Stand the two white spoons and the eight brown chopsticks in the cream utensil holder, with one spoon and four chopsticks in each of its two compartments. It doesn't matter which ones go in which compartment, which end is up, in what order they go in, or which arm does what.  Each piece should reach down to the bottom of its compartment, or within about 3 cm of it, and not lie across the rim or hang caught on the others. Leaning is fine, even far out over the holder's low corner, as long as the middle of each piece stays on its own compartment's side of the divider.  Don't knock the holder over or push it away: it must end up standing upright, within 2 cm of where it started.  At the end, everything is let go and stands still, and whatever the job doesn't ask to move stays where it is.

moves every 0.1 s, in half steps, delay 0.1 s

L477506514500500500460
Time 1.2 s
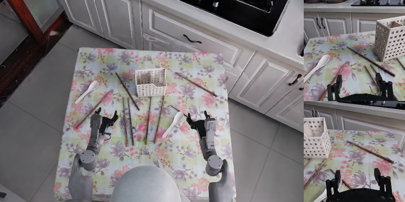C567 R550781355488526596599499513071e561771212 L445783361520527594598500479071e423774222

L454514527498500500460
L439514534494502503468
L437512534490506503486
L435510539485510508500
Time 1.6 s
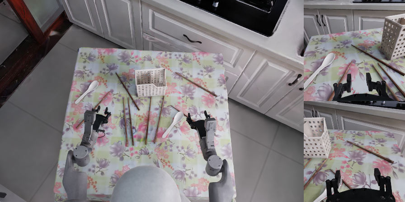C567 R550781355488526596599499513071e561771212 L437786366522531593597499477029e419774227

L436512541481512508500
L436508543483514508500
L436510541485514510500
L438512540485514510500
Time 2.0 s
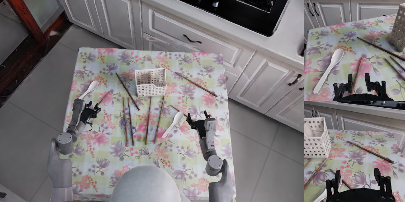C567 R550781355488526596599499513071e561771212 L425789374529544585594500467027e406771240

L442516542483516510500
L446516540483518510500
L447516535485516510500
L466508523493508507500
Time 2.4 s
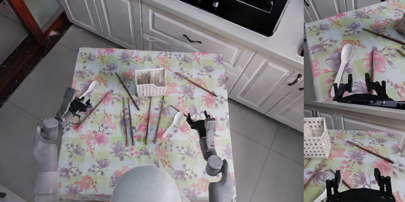C567 R550781355488526596599499513071e561771212 L414793381537556574589501455027e394763253

L476506518493510507500
L477512516487516509500
L475504514493510507500
L483502514493510507500
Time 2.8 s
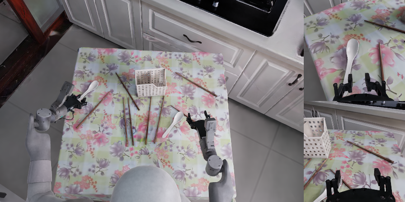C567 R550781355488526596599499513071e561771212 L409795384540563567585502447027e390757262

L485512510487516509500
L485500512493510507500
L487500509493510507500
L489508507487516509500
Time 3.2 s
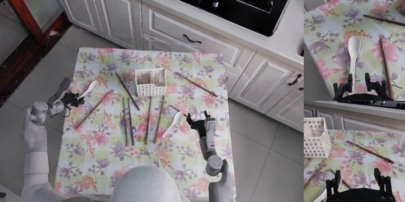C567 R550781355488526596599499513071e561771212 L406797386542569559580502440027e388752269

L489500509493508507500
L491498509494506505500
L490506503491512507500
L491502507494510505500
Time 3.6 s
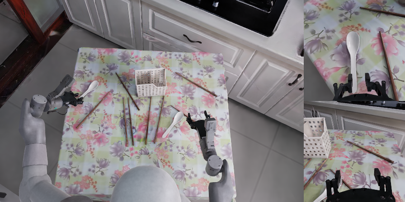C567 R550781355488526596599499513071e561771212 L404798387543575550575501433027e388748276

L493502509
L495508507
L496508504
L498504502e497488506
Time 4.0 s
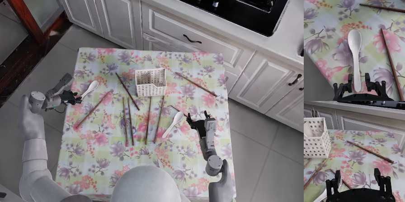C567 R550781355488526596599499513071e561771212 L403799388544576548573501431027e389745280

Le494488505
L494500501
hold
hold
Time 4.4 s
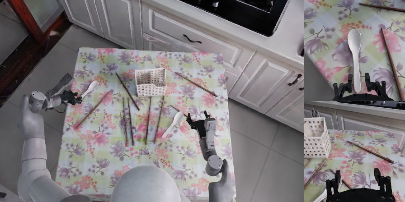C567 R550781355488526596599499513071e561771212 L403800388544576547572501431027e388744280

L496512500
L494526503
L500530500
L502526500
L502516500
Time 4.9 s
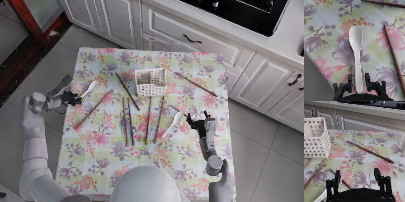C567 R550781355488526596599499513071e561771212 L402804388544576548573501431027e389745281

L502514500
L502516500
L502512500
L502510500
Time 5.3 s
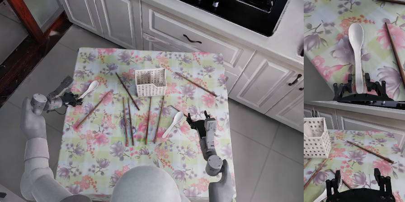C567 R550781355488526596599499513071e561771212 L402806389544576548573501431027e390745281

L502512500
L502512500e498494504
L502512500e498494504
L496510498
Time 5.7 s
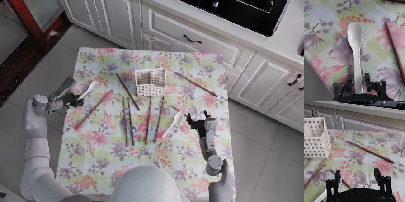C567 R550781355488526596599499513071e561771212 L403808389544576547572501431027e390745282

L498508500
L500504500
L502504500
L502504500
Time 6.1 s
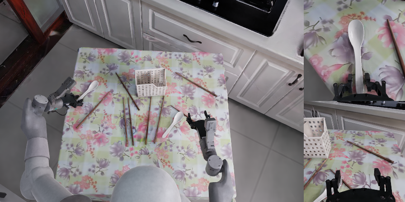C567 R550781355488526596599499513071e561771212 L402809389544576548573501431026e390745282

L502504500
L502504498
L502504498
L502504498
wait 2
R500500500500500500477 L502504498498500500474
R500500500500500500477 L502506498498500500474
R500500500500500500485 L498504500498500502486
L498502500498500502486
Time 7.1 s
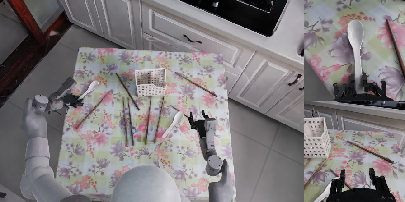C567 R550781355488526596599499513050e561771212 L403810389544576547572501431016e390745282

L498502498500500500486
hold
R492506503500496498500 L502478504
R487510507500494496500 L507454509
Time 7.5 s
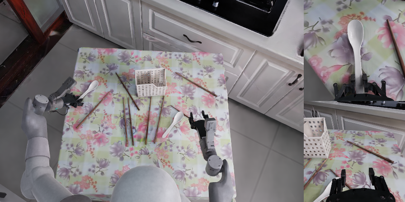C567 R549781355487527596599499513049e561771212 L403809389544577547572501431016e390745282

R485510508497488490500 L518432518504506504490
R484506506497484488500 L526426520507510507490
R488506505497484488500 L530426519507512507490
R488508505497482486500 L534428519509516509490
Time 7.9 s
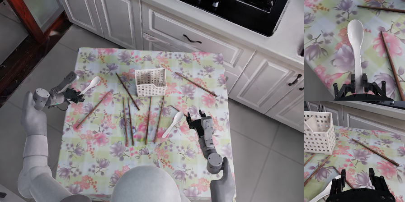C567 R546783356481529594597494522049e566771215 L407798391543577546569504428016e389742283

R490506505496482484500 L538430518513518511490
R490506505497482486500 L542434516513518513490
R492504505499488490500 L525456510509512509490
R494506505499488490500 L531454509509512509490e491476507
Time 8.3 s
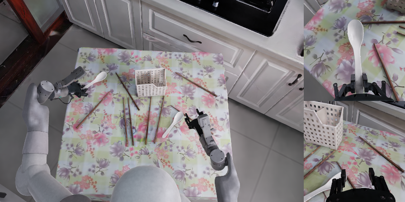C567 R544784357472533590593485534049e574770218 L414787394543578547560515421016e388739285

R490506503497482488500 L539448510509516513490e491472511
R492506505496480484500 L548438513514518515490
R496504504497488490500 L529458509509510509490
R494504505497488490500 L533460507509512509490
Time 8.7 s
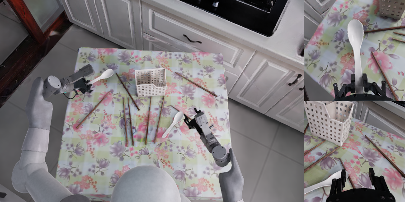C567 R543785358465538586587479545049e580768222 L422778396540578547550524417016e388735287

R490508503497482486500 L545452508512516515490
R492506505496480484500 L555444509512518515490
R492506505496480484500 L555446509512518517490
R492508505496478482500 L555446509514518519490e504466522
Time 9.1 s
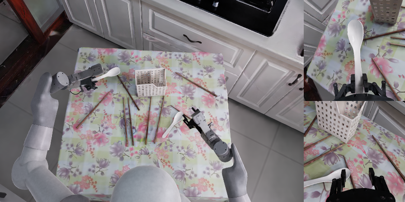C567 R541787358458544580578473556049e586765227 L430770397537579549538535414016e389732290

R492506503496480484500 L553450507512518517490e502464518
R494504505498480484500 L547450505512516519490
R492508505496478482500 L553448505514518521490
R496506504496482484500 L549456503512516515490
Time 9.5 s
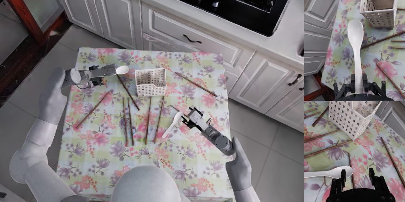C567 R539789358452551571565466568049e593762234 L440762398532580551522546414016e390726294

R494504505496482484500 L549456503512516517490
R492508505496476482500 L555452503514520523490
R497504506499482486500 L546460499510516517490e510458519
R499504506498482484500 L542460500510516519490e510452519
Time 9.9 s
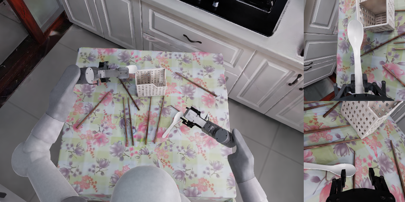C567 R537790359448559562550462578049e597758242 L450754398527580554504555416016e393722298

R492510503496474480500 L545452504515518527490
R496504504497484486500 L540464500510514517490
R499502506497484486500 L540466498510516517490
R494508503496474480500 L544460500513520527490
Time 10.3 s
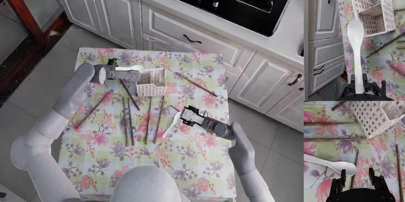C567 R536792359447566553534459585049e600754250 L458748399521580557487560421016e397714302

R495506507496470478500 L558452496515524529490e526440522
R495504509496472478500 L556454496515522529490e526434518
R497504508496472476500 L546456497515522533490
R493504507496470476500 L548460495513524533490
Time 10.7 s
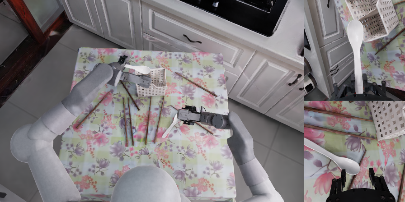C567 R535794359449576539509460591049e600750260 L468740398513578562463562431016e402705306

R493502509496472478500 L544464494513522531490
R493502509494472479500e498462560 L540466494513520531490e531440507
R495502507494470479500e498454560 L538470494513522531490e530434503
R501502508496470476500 L534468497513522533490
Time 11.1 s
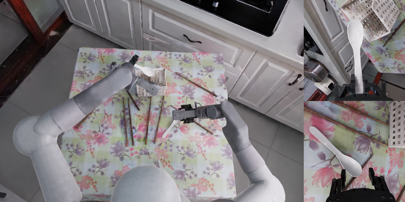C567 R533796360455586524483465592049e598745272 L476735397506574567439556443016e409696309

R499502506496472476500 L532476497511522533490
R492502505494472479500 L532480495511522531490
R495500507497484488500e496462537 L516486498508512517490e520456494
R497500506497484486500e498454536 L514492499506512520490e521452492
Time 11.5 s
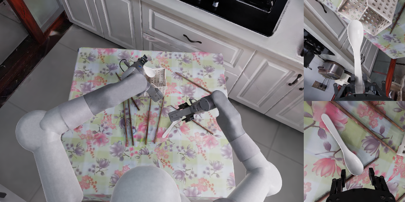C567 R533796360464593513460473587049e594740282 L483732397501570572421545458016e415688309

R511502505496476476500 L512488503511516529490
R498498504499482486500 L512492501508512519490
R496500504497482488500 L508498501506512520490
R500504502494476480500e480438546 L510500503509518527490e523464492
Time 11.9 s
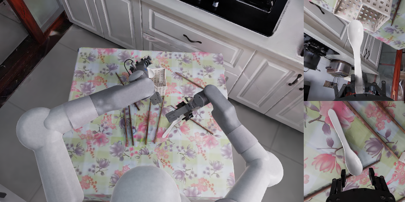C567 R533797361473596506446480582049e592732289 L485731397497566575411533467016e419682309

R501498506496472476500 L512502501509522531490e527458489
R503498508496472476500 L504498504509522533490
R500500504494476479500e460438544 L504500504507520531490
R503498506496478480500e461444536 L504502504507518529490
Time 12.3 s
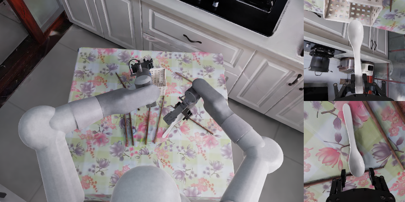C567 R532798361487599497429493570049e587721297 L487733398495561579402514483016e423676307

R505496508499486488500 L504500504506514521490
R501498506499494494500 L504502502503510514490e515480492
L504498500501504506490e511482493
Re496484504 L500492500
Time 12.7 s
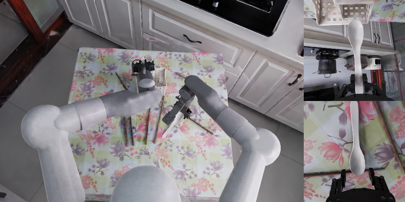C567 R532798362495600495423500564049e582715302 L488734398494558582400501492016e426674307

Re498484502 L498494500
R502498504 L500494500
L500494500
hold
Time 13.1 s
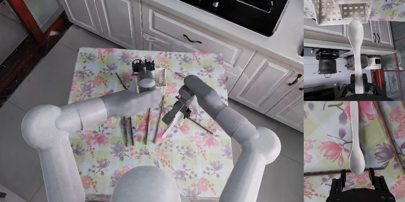C567 R532798362496600495423500564049e582714302 L488734398494557582400500492016e427673307

hold
hold
hold
hold
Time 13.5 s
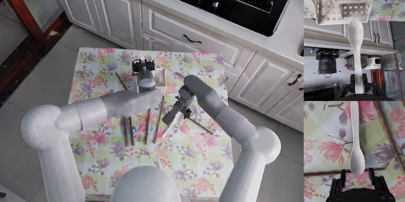C567 R533798362496600495423500564049e581713302 L488733398494557582400500492016e427673307

hold
R500508500 L500524498
R500516502 L500548498502500500490
R502520500 L501572494
R502520500e491480507 L501578494
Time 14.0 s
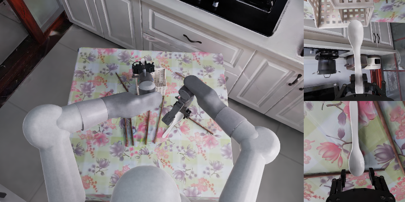C567 R532799362495600495423500564049e581713303 L487739398494556582400501492016e427676308

R502518500e489472509 L501576494500502502490
R509512505 L501574494
R504510502 L501570492
R500512500 L501562494502500500490
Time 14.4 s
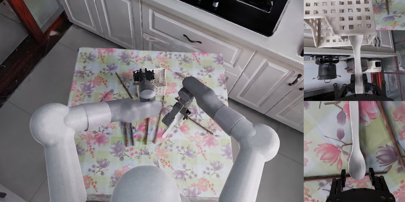C567 R532803362495600495423500564049e579711304 L488753397494556583400500492016e429682311

R500508500e490480505 L502538496
R502508498e491474507 L501532494
R506504503 L502532498
R504504500 L500526498
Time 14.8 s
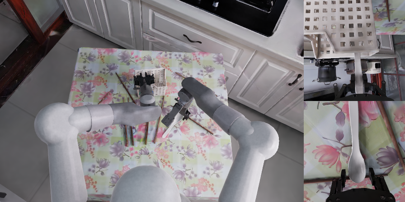C567 R532804362495600495423500564049e578708305 L488760397493555583400500492016e430686312

R500504500 L500520498
R500508498e492486505 L500520500
R500506498e490482505 L500518500
R506502501 L500514500
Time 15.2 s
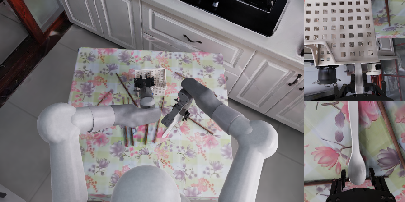C567 R532806362495600494423500564049e577707305 L488765396493555583400500492016e431688313

R502504502 L502514500
R500504500 L502512498
R500506498 L500510500
R502508498e490488505 L500512500
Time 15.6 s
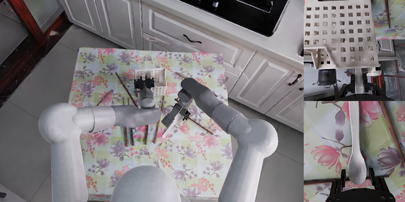C567 R532806362496600495423500564049e576706305 L488767396493555583400500492016e431689313

R502508500e488486505 L500514500e494518505
R504504504 L502514500e494520505
R502504500 L498514498
R500504498 L498510498
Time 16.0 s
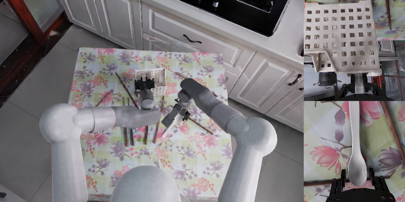C567 R532807362496600495423500564049e575705306 L488769396494555583400500492016e431692314

R500504498 L498506500
L498504500
hold
hold
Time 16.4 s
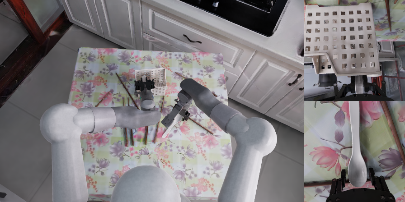C567 R532807362496600495423500564049e574705306 L488770396494555583400500492016e431692314

R502502500500500500460 L498502500502500500514
R502502500500500500460 L498500500502500500511
R502500500500500500463 L498502498500500500508
R502500500500500500463
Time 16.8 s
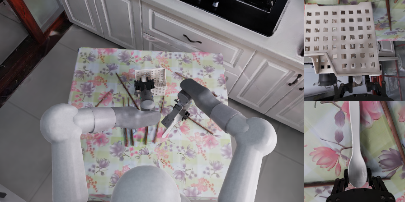C567 R532808362495600495423500564037e575705306 L488770396494555584400501492025e431692314

R502500500500500500463
hold
hold
R499476506 L501490488
R495452513 L502478476
